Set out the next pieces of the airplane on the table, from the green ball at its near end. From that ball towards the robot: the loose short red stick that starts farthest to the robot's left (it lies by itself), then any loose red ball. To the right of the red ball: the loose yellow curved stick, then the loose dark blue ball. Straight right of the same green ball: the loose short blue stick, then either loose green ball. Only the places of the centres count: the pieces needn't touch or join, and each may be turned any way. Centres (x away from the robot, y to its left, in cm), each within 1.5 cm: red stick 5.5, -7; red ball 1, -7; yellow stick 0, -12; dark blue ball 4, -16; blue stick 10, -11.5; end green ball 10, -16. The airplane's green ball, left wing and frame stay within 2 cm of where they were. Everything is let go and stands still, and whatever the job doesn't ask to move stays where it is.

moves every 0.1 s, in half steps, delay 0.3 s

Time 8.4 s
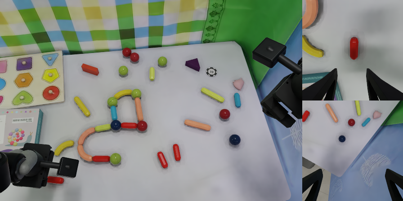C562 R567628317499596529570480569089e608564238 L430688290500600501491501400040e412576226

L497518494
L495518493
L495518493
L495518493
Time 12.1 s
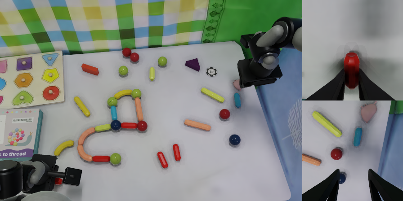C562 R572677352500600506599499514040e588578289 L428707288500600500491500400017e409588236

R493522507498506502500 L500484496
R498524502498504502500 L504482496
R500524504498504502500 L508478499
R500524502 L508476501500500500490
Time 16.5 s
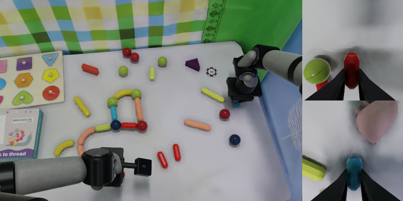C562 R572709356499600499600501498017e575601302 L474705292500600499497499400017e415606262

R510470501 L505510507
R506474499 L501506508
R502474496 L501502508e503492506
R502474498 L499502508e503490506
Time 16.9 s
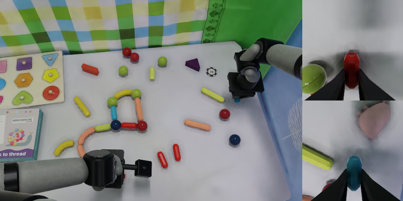C562 R572702357498600500600502498017e577597301 L474708292500600498498498400017e415609263

R504476500 L497500508
R506482497 L501498510
R504484496 L499500506
R504482498 L498500504
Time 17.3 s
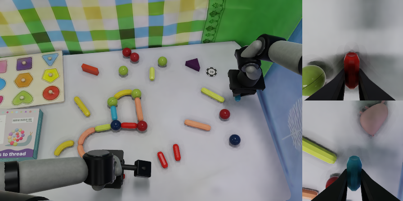C562 R571699357498600500600502498017e578594300 L474709292500600499498499400017e416608263

R504482498 L498500504
R506484499 L498502504
R506488499 L498502504
R506492499 L500502504
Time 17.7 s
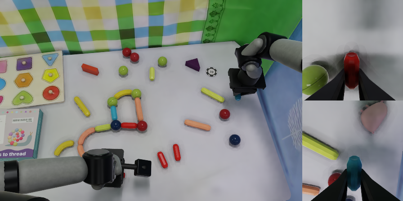C562 R570696356498600500600502498017e578592300 L474709293500600500497500400017e416608263

R506494499
R508496497 L500500504
R508496499
R504496500
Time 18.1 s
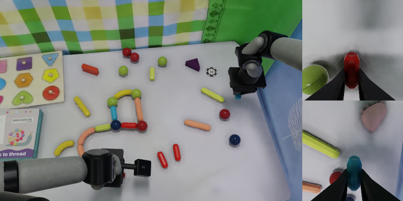C562 R570695356498600501600502498017e578591299 L474709293501600500497500400017e416607263

hold
hold
hold
hold
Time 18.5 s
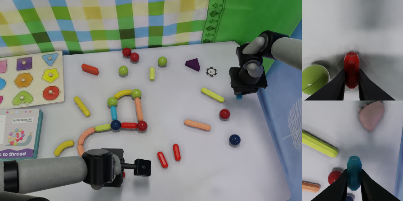C562 R571695356499600500600501498017e579591299 L474709293501600500497500400017e416607263

hold
R487500490500488498500
R474500483500478500500
R456500479500466502500
R450496480502462502500
R446496478502460500500 L500500500500500500514
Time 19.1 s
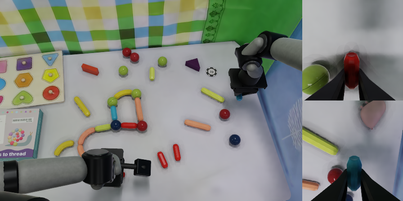C562 R570695354500600499600500503017e579590299 L474709293501600500497500400017e415607263

R444498477502460502500 L500500500500500500510
R443498475502460502500 L500500500500500500506
R441498473502460502500
R443498475502458502500 L500492500
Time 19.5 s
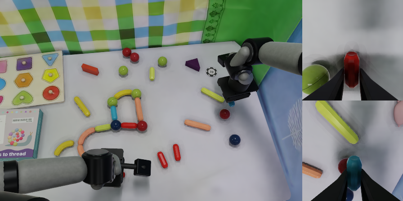C562 R562694349501600499596499529017e578586298 L474709293501600500497500400024e415607263

R443498475500458502500e470476502 L500484500
R443498475500458502500e468478502 L498466500
R438496477502458502500 L503450494
R437496474502458502500 L488442501498492500513
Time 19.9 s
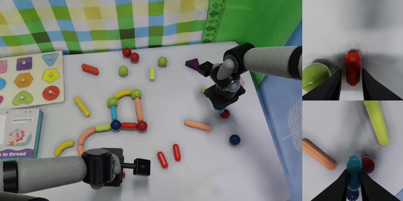C562 R553694344501600500586499552017e576583298 L473709293500600500497500400027e415607263

R441498471500458502500 L473442507498482500513e492446479
R443500471500458502500 L455454519498474502507e493450475
R443500473500458502500 L450460530502474502500
R441500471500458502500 L444470528502472500500
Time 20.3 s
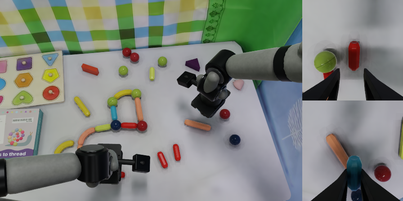C562 R542694338501600501568499574017e571579298 L473700294502600501498501400033e414601261

R439498469500458502500e483500506 L441478521498472500500
R441498469498458502500e485502506 L439484525498472500500
R439500469498460502500 L441488523498472500500
R444502465498460502500 L437492521498470500500
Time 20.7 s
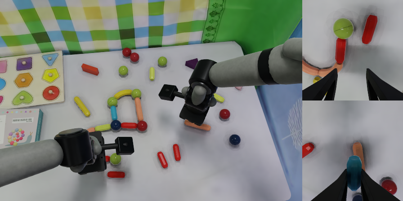C562 R531694332501600501540498592017e565577299 L461691299500600501519501402039e412592254

R438500462498458502500 L441496519496470500500e499486492
R443498469500458502500 L441502519496472500500e500490498
R443500467498456500500 L445498526500476500500
R443500467498458500490 L457496527502480500500
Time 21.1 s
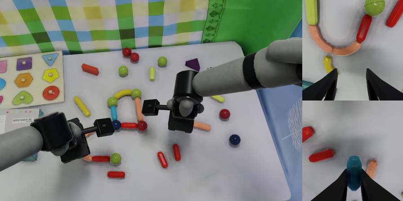C562 R521694327500600501517499599017e562577299 L451687305500600502536502407039e411589250

R441500467500458502490e475504505 L460504517498480500500
R444500465498458502504e477506505 L471510509496486498500
R442500463496458502500 L477512503496490498500
R442502463498458502500 L488512503498492498500
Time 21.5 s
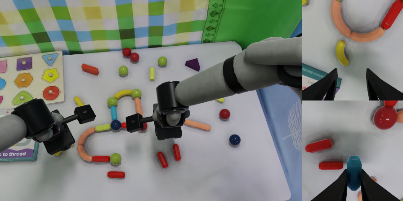C562 R511693322500600501488499599017e555575300 L440687311500600502552502414039e411587250

R440500461498458502500 L490512503498494498500
R442500465498458500500 L492514499496496498500
R444504465500456500500 L492512499496496500500
R448512466500456500500 L496512500498496498500
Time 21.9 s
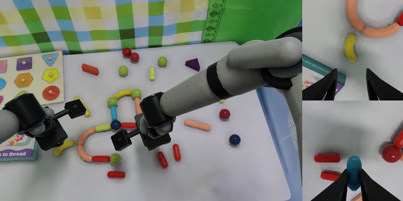C562 R501694316500600501460499592017e549575300 L434688314499600502559502419039e410588250

R451518468498458498500 L500514500
R461534475498462498500e471532509 L500516498496496498500
R472544481498468500500e482544514 L500516498
R484538478496482502500 L506512499
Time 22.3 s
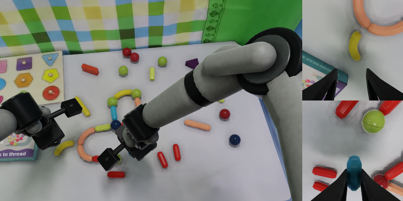C562 R489695308499600501432499574017e540576299 L431689314499600502561502421039e410589251

R494532485496492500500 L504510496
R491530491 L502510496
R495530491 L502510496
R495524489 L504508496
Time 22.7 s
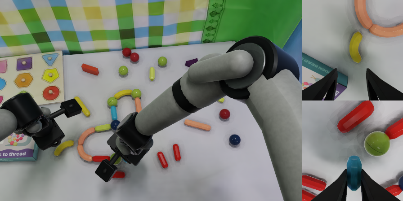C562 R485701307500600502421499561017e536581301 L430691315500600501562501422039e410590251

R495520491e509528511 L504508498
R495518495e511528509 L504508498
R497516492 L504508496
R496510496 L504506498
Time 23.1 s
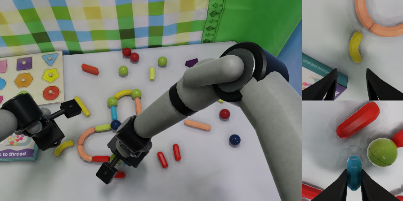C562 R485706306500600500421500561017e535585302 L430692315500600501562501422039e410591252

R498504502 L504510498
R502502504 L504512498
R502502504 L504514496
Re513510506 L504510498
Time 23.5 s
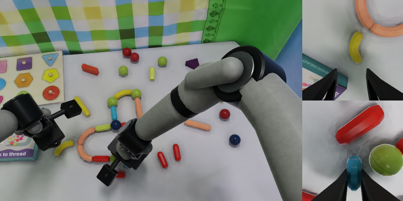C562 R484709306500600500420499560017e536589303 L430692315499600501562501422039e410591252

Re513510506 L504506498
R498502496 L504504498
R495500489 L504504498
R495500491 L504504498
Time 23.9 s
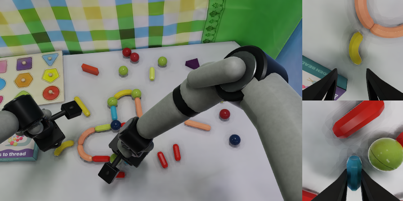C562 R485709308500600501420499560017e537589303 L430694314500600501563501422039e410592252

R495500493 L504504498
R498500498500500500490
R498500498500500500504
hold
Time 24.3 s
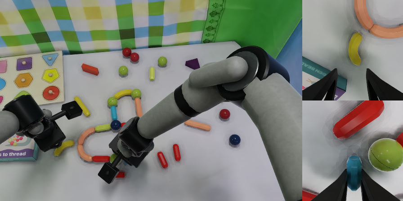C562 R485709307500600500420500560017e538590304 L430694314500600500562500422039e410592252

hold
hold
R500500500500500500515 L504516502
R500500500500500500515 L507534505
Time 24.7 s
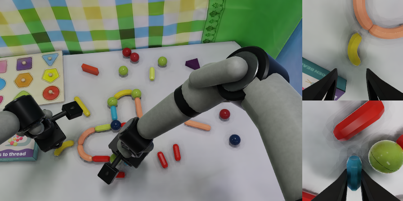C562 R485709307500600500420500560017e538590304 L430694314500600500562500422039e410592253

R500500500500500500511 L510546501500498500500
L508550499
R500492500 L504542498
R500484500 L502534498
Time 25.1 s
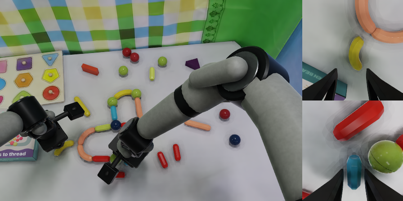C562 R485709307500600500420500560030e538590304 L431698315499600501563501422039e410595254

R502462502e518474498 L502524500
R503444510e525458495 L502518500
R525442523502500500527 L500514502
R549450532504500498527 L498512502
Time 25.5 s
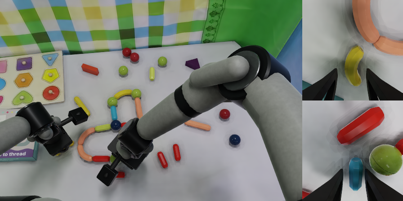C562 R484707305499600499419500559030e539588303 L432706315500600500564500423039e411600257

R562460540504500498515 L498506502500500500471
R566470538 L500502502500500500471
R572478537 L498500502500500500484
R570478538502498498500 L498500500500502500492
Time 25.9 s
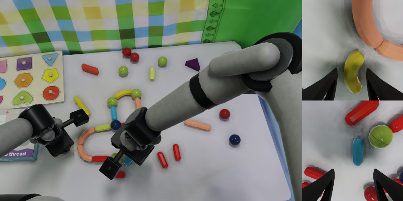C562 R488697307499600499419499559054e544581302 L432709315500600500564500423039e411602257

R570480538 L498500500500500500492
R570480537e556480483 L498500500500500500492
R570482535500500500500e561486481 L498494498
R571484533 L498486498
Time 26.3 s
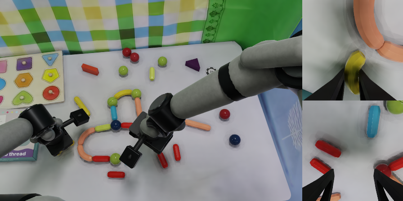C562 R502692314499600500418499558056e554573298 L432709315500600501563500423019e411602258

R570486535502500500500 L500478498
R574484539502498498500 L502470500
R572482541e551494478 L502462502
R572484541e555498478 L500458498
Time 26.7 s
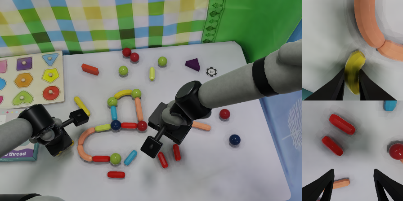C562 R514689319498600499417499556056e565570295 L432708315500600501563500423019e411602257

R570486537502502500500 L507446493
R569488532 L515434490
R569488532 L513456493
R576490535500500498500e545508479 L502484498
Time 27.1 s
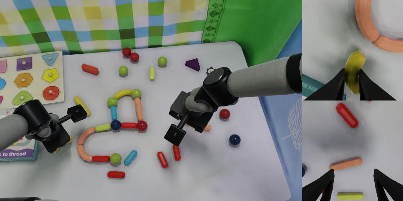C562 R528686327499600500416499555056e574569290 L432701316500600501563501422019e411598256

R574488535e547510479 L501498494
R571490531500500500500 L501500494
R571494527 L501500494
R569494528 L501500494
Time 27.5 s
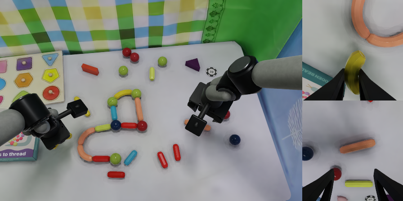C562 R540685332500600500415500553056e580569287 L434694316500600503563502422019e410593254

R544496519e523510491 L501500494
R533510514e520518498
R531522512500498502500
R535524510
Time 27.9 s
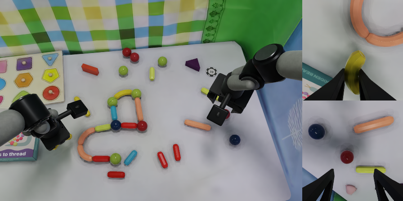C562 R554683338500600500415500553056e585570285 L434694315500600502563501422019e410593254

R519524506
R506524501
R500524498
R498520500
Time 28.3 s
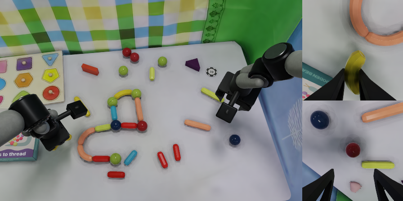C562 R561686341500600501415500552056e588574286 L434694315500600501563501422019e410593253

R500516504
R502514504
R500512502
R500512502
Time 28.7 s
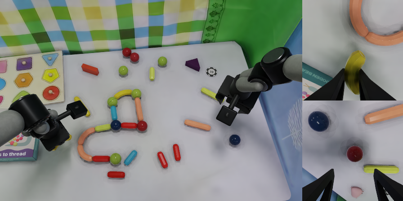C562 R561690341500600500415500552056e588576287 L434694315500600501563501422019e410593253

R500512502
R502510502
R500504502
R502500504e506506499
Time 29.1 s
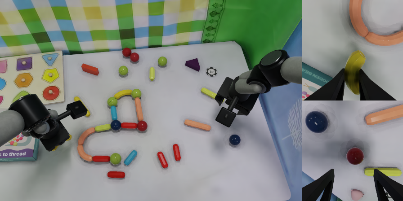C562 R561692341500600500415500552056e587577288 L434694315500600501563501422019e410593253

R502500504e506506499
hold
R506502497
hold
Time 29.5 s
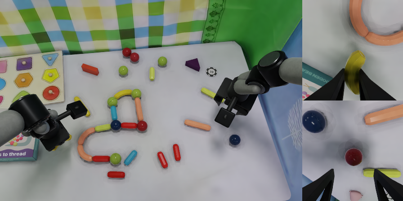C562 R560693342499600501414499552056e587578288 L434694315500600501563501422019e410593253

R506518501 L513500493500510500490
R508534503 L526500485500522500490
R504548500 L543496481502532500490
R494548501 L548490488504538500490
R492542501 L550492484504540500490
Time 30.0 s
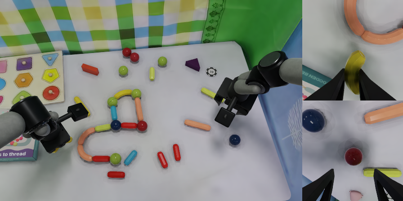C562 R561693342499600501415499552056e588579289 L434695313501600500562500422019e410593253

R494534501 L550494482504540500490
R492524503 L554492484504540498490
R491518505 L554492484504540498490
R491514505 L556492485504542498490
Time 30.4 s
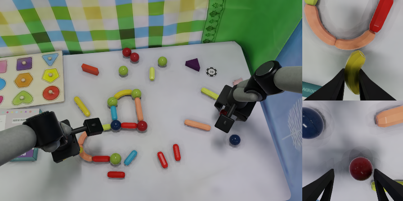C562 R563704341500600499415501553056e587585292 L444695306500600499538499408019e411591252

R493510507 L556492483502542498490
R491506505502500502472 L556492486504540500490
R491502505502500502472 L556492486504542500490
R491500505500498502484 L558494483502542498490
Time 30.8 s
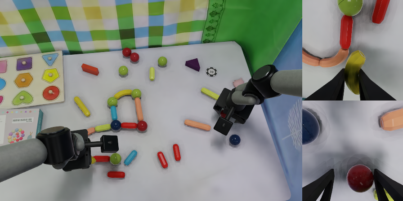C562 R563708341500600499415501553056e586588293 L454695300500600499512499401019e412589252

R491498505500498502494 L556492483504542498490
R493500505502500502494 L556492483504542498490
R494500501500500500494 L559494481502542498490
R496486500500498500504 L558494483504542498490
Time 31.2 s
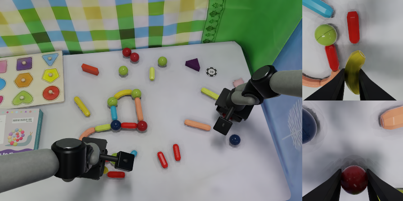C562 R563708341501600500415501553034e586589293 L463695295500600498488498401019e414588254

R498470500 L559494481502542498490e524488537
R500446502 L559496477502542498490e527490541
R509426507 L558498485504542498490
R502432502 L556508483504542498490
